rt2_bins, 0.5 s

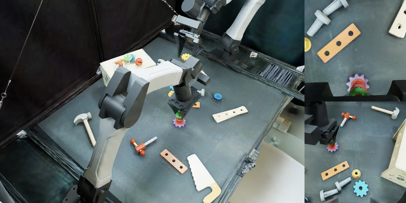R 85 -177 157, -4 72 -70, 100 5 -1, 58. L -24 23 56, -4 -32 -95, -99 12 1, 30. Camera -329 597 833, 41 -54 -74, -79 -61 0

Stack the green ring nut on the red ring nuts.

0 128 128 128 128 128 128 54 129 129 126 129 127 129 55
